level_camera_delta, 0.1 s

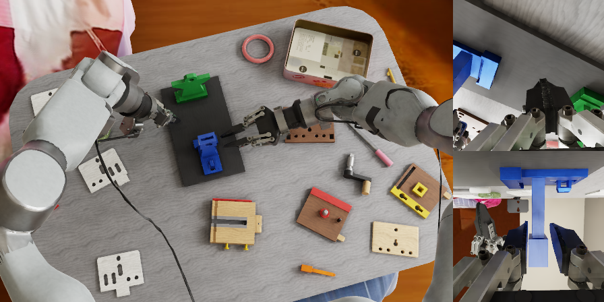R -1 1151 422, -93 26 -25, 26 0 -97, 25. L -117 1173 482, 45 88 13, -66 23 72, 0. Camera 1254, 0 95 33, 100 0 0

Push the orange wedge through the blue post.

R500500500500500500501 L501502499500500500501
